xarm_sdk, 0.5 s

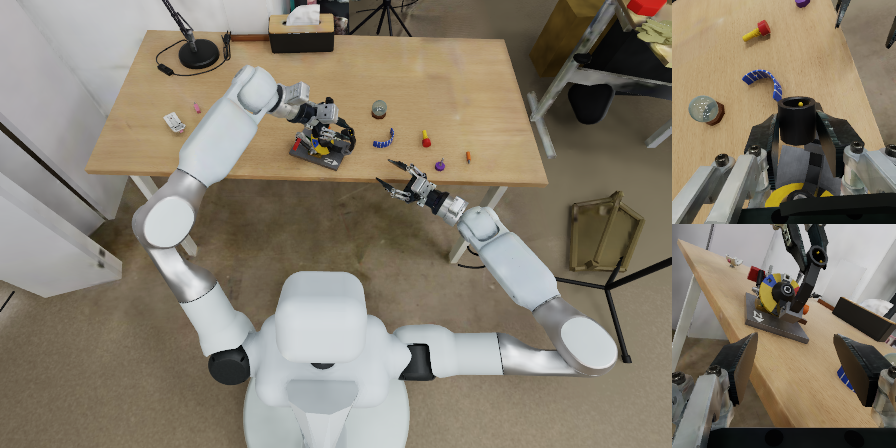R 485 -163 59, 60 80 1, 73 -55 42, 59. L 567 -57 120, 18 -73 -66, -92 10 -37, 27. Camera -131 -18 877, 48 -1 -88, 0 -100 1
right.set_servo_cartesian([485.5, -163.1, 59.2, 89.2, -65.2, 143.9])
right.set_gripper_position(510)
left.set_servo_cartesian([567.0, -56.7, 120.3, -150.8, -41.0, -116.3])
left.set_gripper_position(233)

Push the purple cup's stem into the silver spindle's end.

right.set_servo_cartesian([541.2, -184.8, 56.3, 109.8, -60.0, 123.9])
right.set_gripper_position(0)
left.set_servo_cartesian([567.6, -56.0, 118.9, -150.5, -41.0, -116.3])
left.set_gripper_position(389)
